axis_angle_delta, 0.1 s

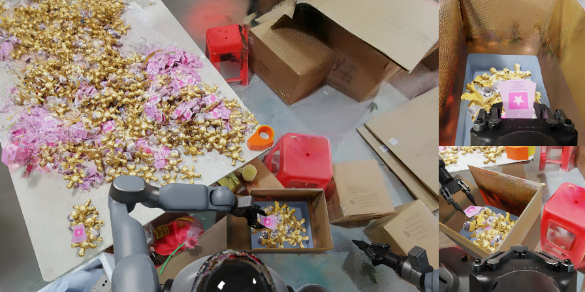R 199 -479 404, 46 46 -75, 57 -81 -15, 0. L 283 -171 242, -13 -67 -73, -99 5 13, 53. Camera 78 20 1470, 42 2 -91, 5 -100 0

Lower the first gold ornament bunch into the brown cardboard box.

right position: 0.0 0.0 0.0
left position: 0.2 -0.3 -4.5; rotation: 0.89 -0.40 -0.21 4.3; gripper: 1.2
